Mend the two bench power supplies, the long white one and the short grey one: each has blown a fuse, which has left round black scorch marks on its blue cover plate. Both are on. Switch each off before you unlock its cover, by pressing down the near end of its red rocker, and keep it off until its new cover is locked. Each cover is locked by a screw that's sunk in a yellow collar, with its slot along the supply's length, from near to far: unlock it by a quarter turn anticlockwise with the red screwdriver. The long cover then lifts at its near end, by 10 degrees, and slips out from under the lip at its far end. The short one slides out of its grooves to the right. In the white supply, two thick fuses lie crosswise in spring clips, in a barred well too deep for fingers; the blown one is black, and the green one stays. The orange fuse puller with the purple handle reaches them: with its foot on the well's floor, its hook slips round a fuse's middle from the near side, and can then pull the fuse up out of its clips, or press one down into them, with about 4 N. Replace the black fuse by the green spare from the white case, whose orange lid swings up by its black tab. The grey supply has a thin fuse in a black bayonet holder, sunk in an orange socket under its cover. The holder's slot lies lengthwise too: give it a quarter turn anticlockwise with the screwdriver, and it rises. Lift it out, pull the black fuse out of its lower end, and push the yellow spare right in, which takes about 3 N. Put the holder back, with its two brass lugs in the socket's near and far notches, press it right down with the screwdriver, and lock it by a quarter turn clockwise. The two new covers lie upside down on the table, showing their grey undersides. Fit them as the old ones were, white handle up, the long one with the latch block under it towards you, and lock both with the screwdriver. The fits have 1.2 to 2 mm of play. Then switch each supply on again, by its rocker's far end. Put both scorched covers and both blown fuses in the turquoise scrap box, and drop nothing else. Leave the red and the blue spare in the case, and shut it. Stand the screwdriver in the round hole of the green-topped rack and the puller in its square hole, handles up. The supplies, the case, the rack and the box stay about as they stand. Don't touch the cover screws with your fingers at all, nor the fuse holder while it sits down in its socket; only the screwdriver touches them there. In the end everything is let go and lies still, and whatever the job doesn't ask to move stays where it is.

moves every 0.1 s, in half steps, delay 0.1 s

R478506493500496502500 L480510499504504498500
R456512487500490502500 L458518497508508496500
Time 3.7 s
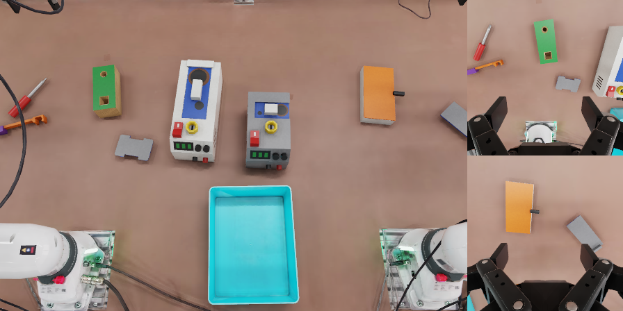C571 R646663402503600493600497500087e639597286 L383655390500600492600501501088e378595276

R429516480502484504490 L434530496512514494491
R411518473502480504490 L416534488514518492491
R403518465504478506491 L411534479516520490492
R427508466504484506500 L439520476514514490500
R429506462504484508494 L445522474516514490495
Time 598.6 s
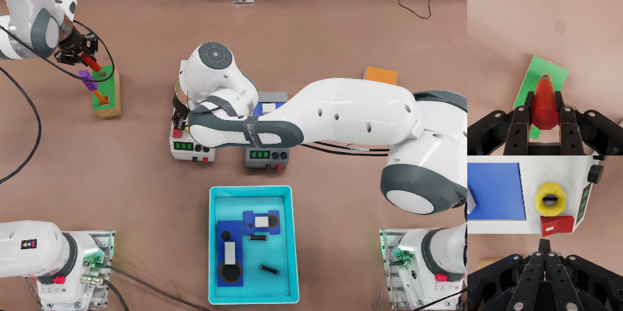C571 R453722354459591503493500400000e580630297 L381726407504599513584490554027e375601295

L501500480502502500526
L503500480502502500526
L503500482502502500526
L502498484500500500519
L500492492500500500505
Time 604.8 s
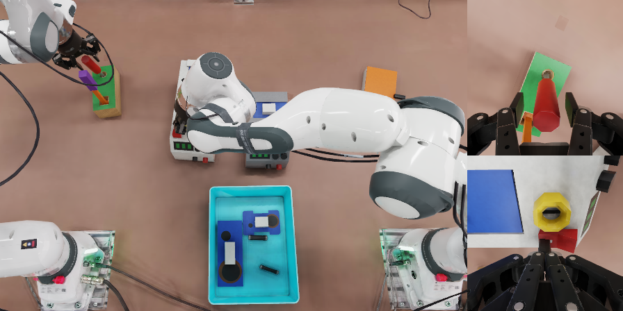C571 R453730355459591504492500400000e578633296 L381726405504599514584489553053e376601293

R528438495
R558440492498496498500
R586446487498494498500
R601462481498494498500
R617472479
R623476476
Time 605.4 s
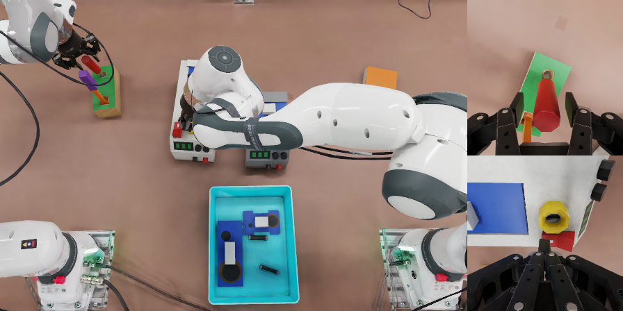C571 R459726355459591503494500400000e581628295 L381726405504599514584489553053e376601293

R613478473498496500500
R615478467
R617476467498494500500
R609476469
R613476469
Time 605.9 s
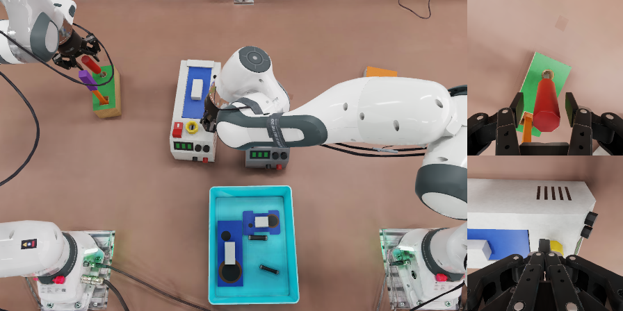C571 R477727354460592501496500400000e591617293 L381726405504599514584489553053e376601293

R615474467500496502500
R607476469
R611476467500494502500
R615476467502494502500
R607476469
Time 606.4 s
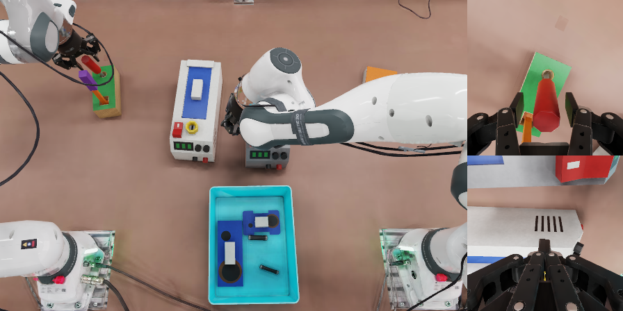C571 R492727351459591500498499400000e599609291 L381726405504599514584489553053e376601293

R605478471
R597478471502496500500
R589480471
R575480474
R557488478
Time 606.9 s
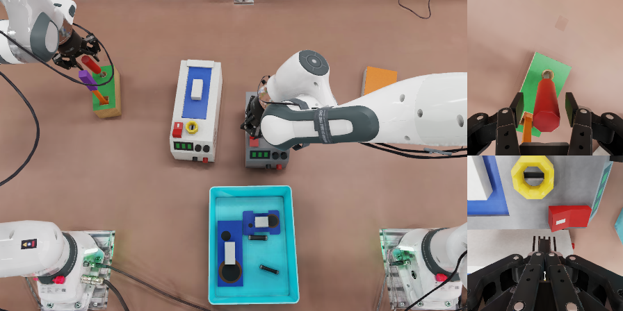C571 R506727350460592499500499400000e606605288 L381726405504599514584489553053e376601293

R543494479
R531494483
R525496483
R525500483
R525502483
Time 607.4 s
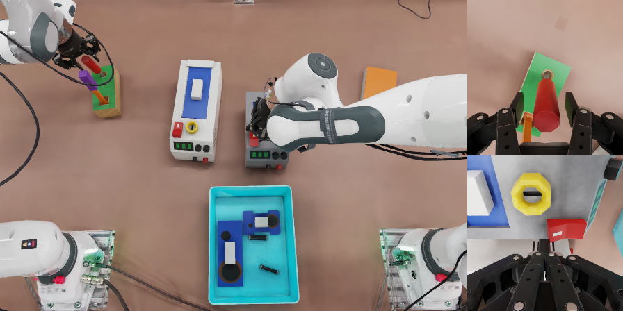C571 R508728349459591500499500400000e608604287 L381726405504599514584489553053e376601293

R525506483
R525508481
R525512481
R525512483
R523512483
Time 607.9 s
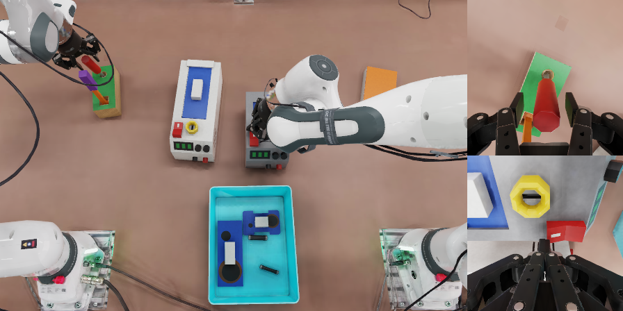C571 R509729349459591500499500400000e608604287 L381726405504599514584489553053e376601293

R520512485
R520512487
R518512487
R518512487
R518512487
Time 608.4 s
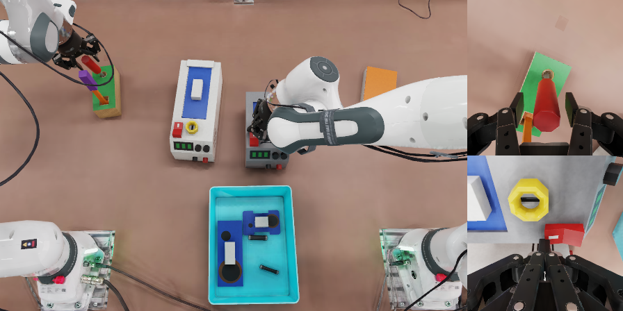C571 R509730349459591500499500400000e608604287 L381726405504599514584489553053e376600293

R518510487
R518510485
R518508485
R514506484
R514506484
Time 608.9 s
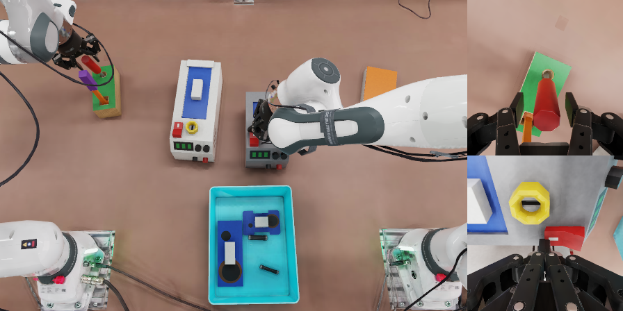C571 R509730349458591501500501400000e608604288 L381726405504599514584489553053e376600293

R514506484
R514506484
R514490484 L500488498
R514476484 L500476496
R516444484 L498452494
R518414487 L498432488
R546392501502488492514 L498412484498500500511
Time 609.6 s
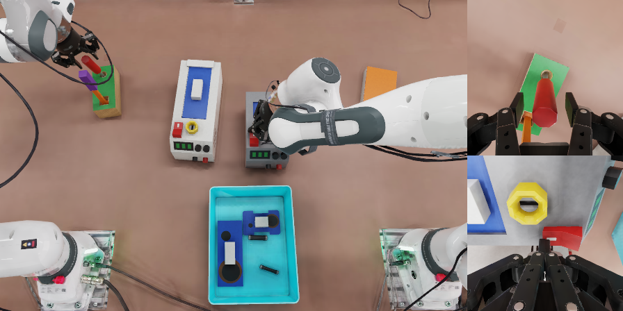C571 R509729348458591499501499400000e610603287 L380721405504599515584489553053e376599290

R575380520508480488512 L498398484498500500510
R599396533512476484527 L500398488496500498526
R611418537515474482515 L500404492496500498516
R609440535515472482515 L502414498496500498515
R607450531513470482518 L502432502496500498512
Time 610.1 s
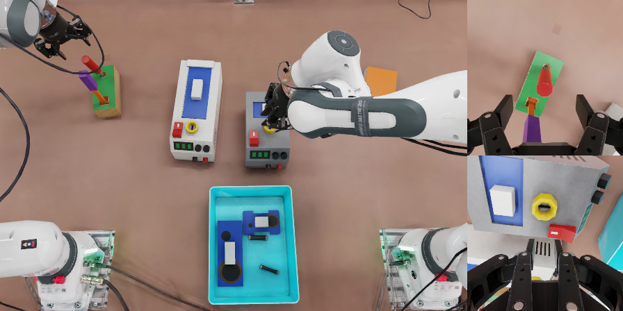C571 R522715352465594498516504401028e619598281 L380703402503599516584489553079e377596280

R605452531513470482517 L502446504496500498509
R607450533513470482515 L502456504496500498509
R609448531513470482518 L502472504
R611448529513470482515 L502484504
R613446529513470482513 L502492504
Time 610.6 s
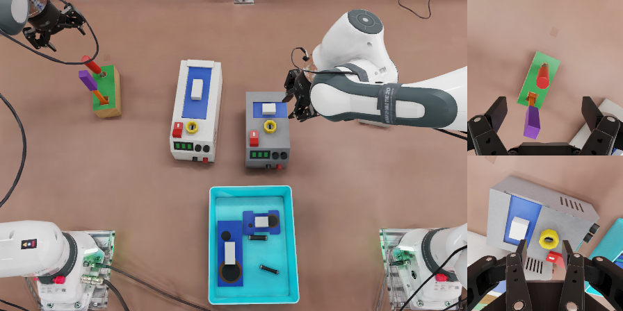C571 R537711357473596497534506406052e624596278 L380696402503599516584489553088e377595277

R587454521510478486500 L502496504
R587454519510478486510 L500496506
R594454517510476484510 L500498506
R605452519511474482509 L500502508
R588454517508482486500 L500506506
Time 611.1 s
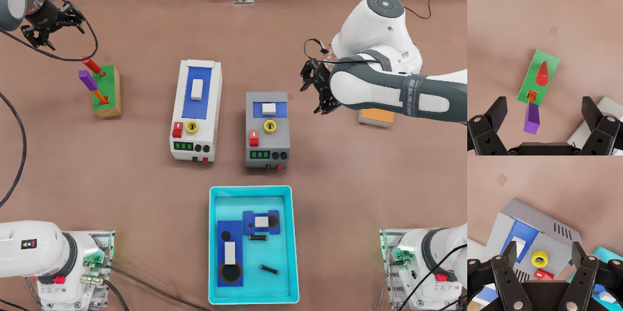C571 R553707362482598497551506414069e630595275 L380694402504599515584489553088e377595277

R592452517508480486510 L500508506
R598452515508478484510 L498508506
R610452515508474484509 L498504504
R588456513508482486500
R590456511508482486506
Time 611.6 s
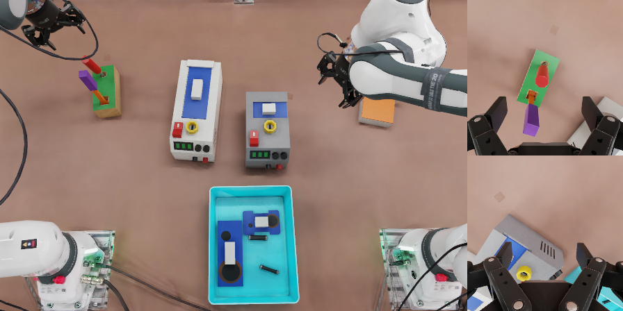C571 R567704364489599496563504423079e634594272 L380695403504599514584489553088e377595278

R588456509508482486506
R588458509508480486505
R584458508506484488500
R576460506506486490500
R566462506506488490500
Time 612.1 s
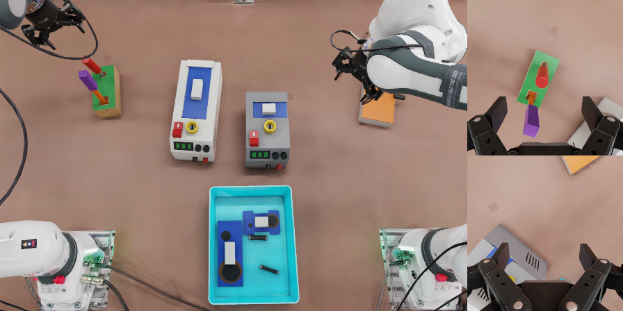C571 R577701366494600497571502430085e636594269 L380695403504599514584489553088e377595278

R558464506506490490500
R552466504506494490500
R548468503506494492500
R548468503506494492500
R548468505506494492500
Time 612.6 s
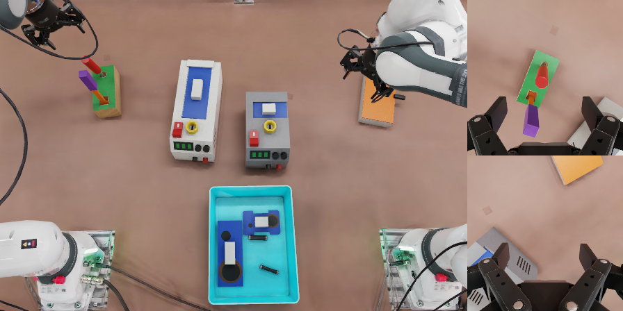C571 R582700366496600497575501434085e638594268 L380695403504599514584489553088e377595278

R550466505506496492500
R542468503506498492500
R538470503506500494500
R532470501506500494500
R530472503506500494500
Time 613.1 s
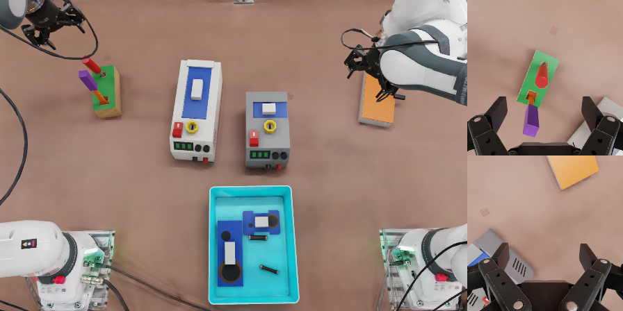C571 R585699366497600497577500436085e639593267 L380695403504599514584489553088e377595278

R530472503506500494500
R530472503506500494500
R524474501506502496500
R514482498
R506492496
hold
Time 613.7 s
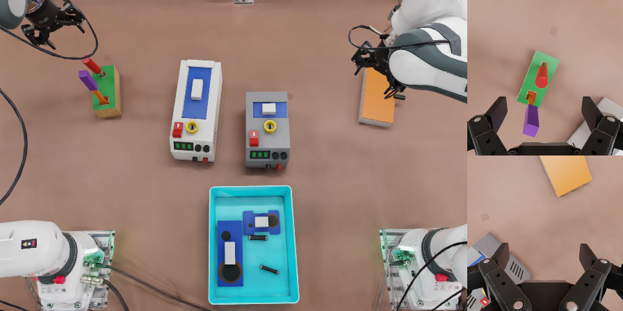C571 R589695367499600500578501437085e641593265 L380695403504599514584489553088e377595278

R496504498
R494506502
R492504504
R494502504
R496502506
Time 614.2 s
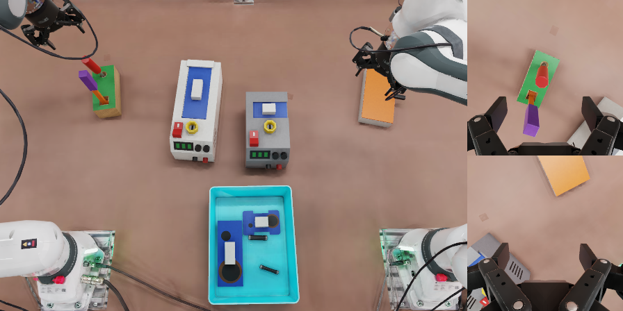C571 R589695366500600500577500436085e642593264 L380695403504599514584489553088e377595278

R498502506
R498502506
R498502506
R498502506
R498502506
R498502506
R498502506
R498502506
R498502506
R498500506
R498498504
R498498504
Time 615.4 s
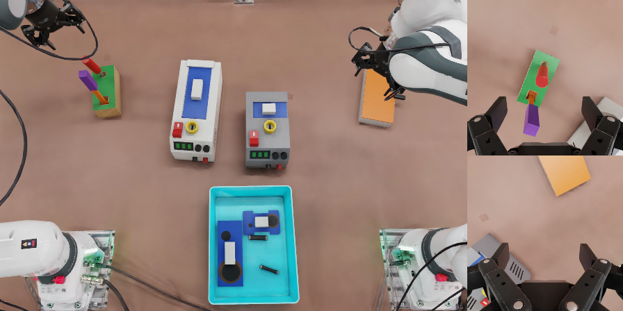C571 R589696367500600500577500436085e641593264 L380695403504599514584489553088e377595278

hold
hold
hold
hold
hold
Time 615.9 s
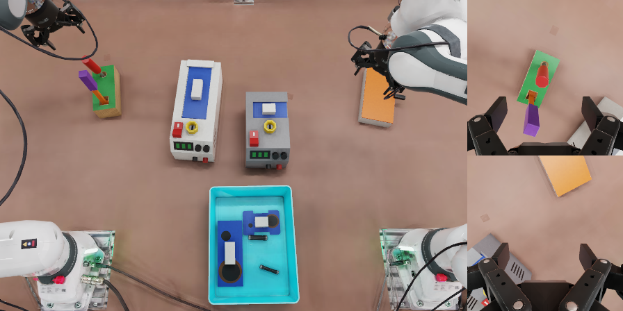C571 R588696367500600500577500436085e641593265 L380695403504599514584489553088e377595278

hold
hold
hold
hold
hold
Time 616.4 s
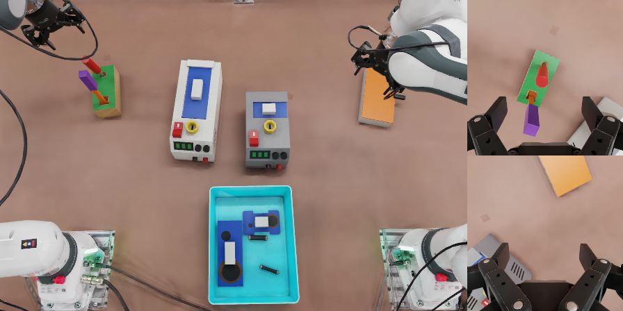C571 R588696367500600500577500436085e641593265 L380695403504599514584489553088e377595278

hold
hold
hold
hold
hold
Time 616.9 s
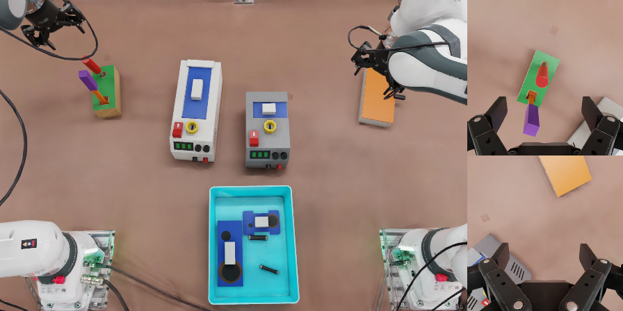C571 R588696367500600500577500436085e641593265 L380695403504599514584489553088e377595278

done
